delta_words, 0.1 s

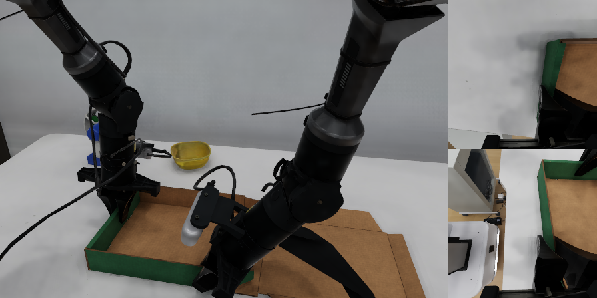R -30 405 389, -59 79 14, 20 -2 98, 15. L -190 405 543, -10 99 2, 98 10 -19, 9. Camera 435, 0 45 89, 100 0 0

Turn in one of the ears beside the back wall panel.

R right 15 up 33 near 4 tipaway 3 close 5 L left 1 down 5 away 2 tipaway 1 ccw 1 close 9
